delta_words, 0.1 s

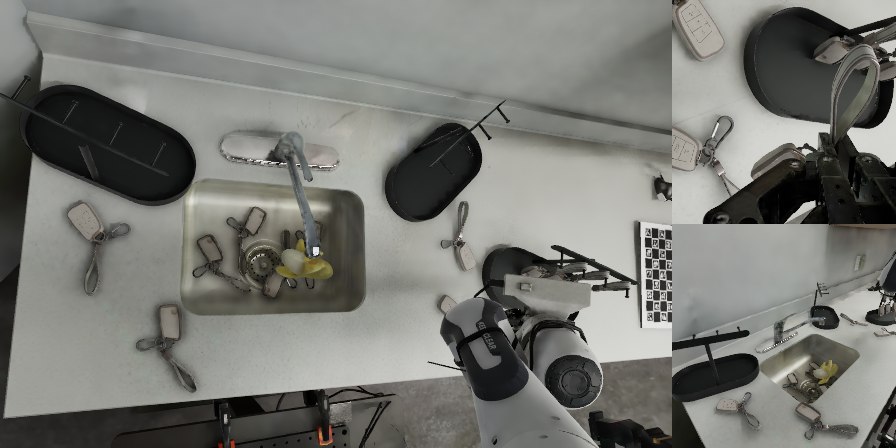R 695 702 -31, 59 78 22, 81 -57 -14, 9. Camera 1018, 35 92 17, 93 -36 0

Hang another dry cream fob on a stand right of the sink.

R right 36 up 10 away 13 tipaway 6 cw 1 tipright 1 close 9
